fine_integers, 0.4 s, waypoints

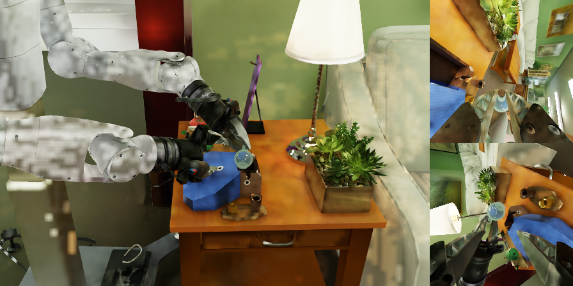R 507 -106 167, 67 64 -38, -37 -16 -92, 72. L 577 -65 166, 64 -63 -44, 28 -34 90, 15. Camera 527 -976 681, -2 87 -49, 100 3 0
50683,-10623,16721,-17645,9103,-4393,7215,57665,-6538,16606,19276,7569,5239,1474

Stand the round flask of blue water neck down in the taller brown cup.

53296,-10833,18310,-16321,10469,-3310,6945,56606,-4134,16619,16592,10200,3433,0
